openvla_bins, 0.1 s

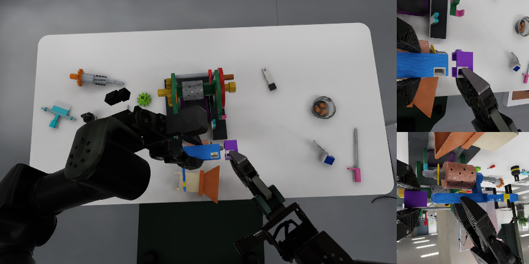R 89 59 685, -56 -77 31, -2 -36 -93, 26. L 3 54 687, 53 26 81, 7 94 -35, 38. Camera 867, -1 -17 -99

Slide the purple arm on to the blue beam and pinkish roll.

126 128 128 128 128 128 34 128 128 128 128 128 128 66
